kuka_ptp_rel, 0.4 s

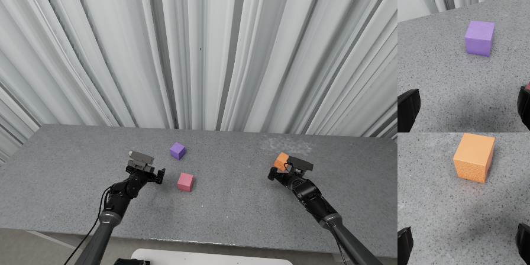R joints 12 73 -55 -31 41 56, 343 -293 118, 66 -15 -74, -34 -94 -11, 100. L joints -1 67 -49 -19 27 28, 337 286 158, 78 -15 -60, -25 -96 -9, 100. Camera -52 62 780, 70 4 -71, 5 -100 0

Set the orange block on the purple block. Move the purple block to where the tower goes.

R: PTP_REL {A1 1.25, A2 15.14, A3 -12.26, A4 -6.88, A5 6.58, A6 11.36}
L: PTP_REL {A1 0.40, A2 13.42, A3 -10.85, A4 -5.71, A5 4.55, A6 7.65}
